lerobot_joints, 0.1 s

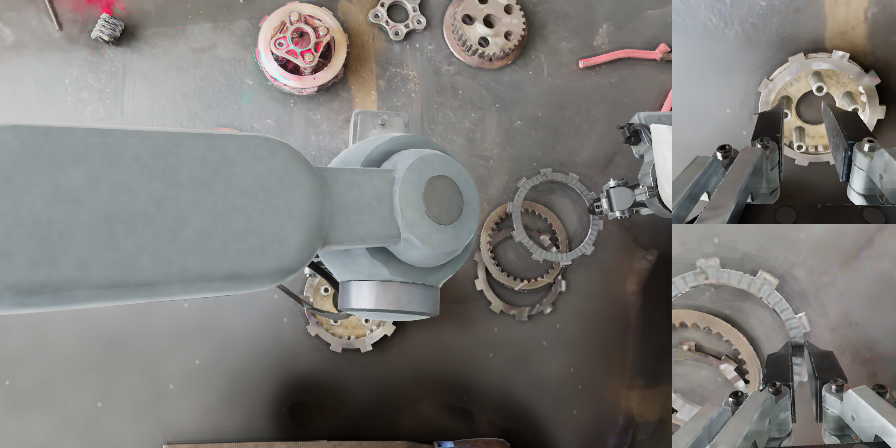R joints 14 70 -127 56 130 -25 -5, 476 -292 33, 1 1 -100, 36 -93 0, 9. L joints 17 -72 63 -80 -138 10 -68, 331 -6 68, -5 -2 -100, 17 -99 1, 25. Camera 280 52 699, 15 -6 -99, 23 -97 10
{"right_j1.pos": 13.7, "right_j2.pos": 69.9, "right_j3.pos": -127.4, "right_j4.pos": 55.8, "right_j5.pos": 130.0, "right_j6.pos": -24.7, "right_j7.pos": -4.6, "right_grip.pos": 9, "left_j1.pos": 16.5, "left_j2.pos": -71.8, "left_j3.pos": 62.9, "left_j4.pos": -79.5, "left_j5.pos": -137.8, "left_j6.pos": 9.8, "left_j7.pos": -67.8, "left_grip.pos": 24}

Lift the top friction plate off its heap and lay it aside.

{"right_j1.pos": 12.2, "right_j2.pos": 70.7, "right_j3.pos": -127.5, "right_j4.pos": 50.4, "right_j5.pos": 129.1, "right_j6.pos": -26.2, "right_j7.pos": -7.8, "right_grip.pos": 0, "left_j1.pos": 17.3, "left_j2.pos": -68.4, "left_j3.pos": 61.2, "left_j4.pos": -79.6, "left_j5.pos": -138.5, "left_j6.pos": 7.0, "left_j7.pos": -66.3, "left_grip.pos": 25}
